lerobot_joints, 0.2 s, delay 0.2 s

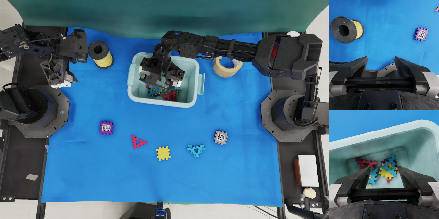R joints -20 34 -15 27 72 -100, 89 30 82, -39 16 -91, 32 95 3, 60. L joints 35 -37 45 -5 71 28, 103 297 184, 3 -20 -98, -99 -15 0, 60. Camera -158 20 819, 21 -2 -98, 1 -100 2
{"right_j1.pos": -19.7, "right_j2.pos": 34.4, "right_j3.pos": -14.7, "right_j4.pos": 26.8, "right_j5.pos": 71.7, "right_j6.pos": -100.5, "right_grip.pos": 99, "left_j1.pos": 35.4, "left_j2.pos": -36.5, "left_j3.pos": 45.2, "left_j4.pos": -5.3, "left_j5.pos": 70.7, "left_j6.pos": 27.6, "left_grip.pos": 99}

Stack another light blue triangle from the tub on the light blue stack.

{"right_j1.pos": -20.1, "right_j2.pos": 34.9, "right_j3.pos": -15.6, "right_j4.pos": 27.9, "right_j5.pos": 70.7, "right_j6.pos": -101.4, "right_grip.pos": 100, "left_j1.pos": 35.4, "left_j2.pos": -36.5, "left_j3.pos": 45.2, "left_j4.pos": -5.3, "left_j5.pos": 70.7, "left_j6.pos": 27.6, "left_grip.pos": 100}
